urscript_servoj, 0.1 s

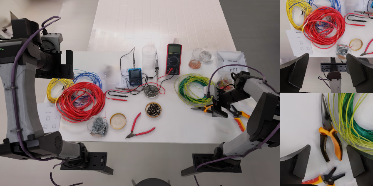R joints -18 96 58 -57 -31 -98, 264 -335 38, 8 51 -86, 98 -18 -2, 85. L joints 10 84 111 -87 5 11, 272 351 312, 49 1 -87, -2 -100 -2, 87. Camera -99 26 843, 49 3 -87, 2 -100 -2
servoj([-0.3097, 1.6701, 1.0082, -1.0032, -0.5358, -1.7174]) # right
rq_move(7) # right
servoj([0.1782, 1.4695, 1.9350, -1.5241, 0.0786, 0.1848]) # left
rq_move(0) # left

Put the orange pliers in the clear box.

servoj([-0.3069, 1.7089, 0.9899, -0.9368, -0.5291, -1.7338]) # right
rq_move(3) # right
